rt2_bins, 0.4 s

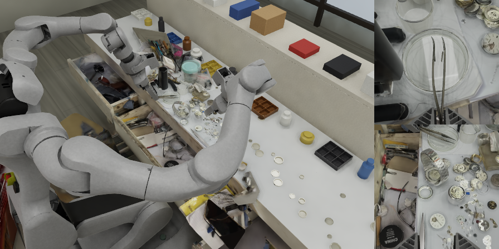R 566 -47 154, 1 57 -82, 100 -1 0, 33. L 516 273 35, 37 -12 -92, -30 -95 0, 7. Camera -51 -752 999, 42 58 -70, 81 -59 0

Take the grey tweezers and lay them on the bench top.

0 128 128 128 128 128 128 183 125 129 148 129 128 128 255
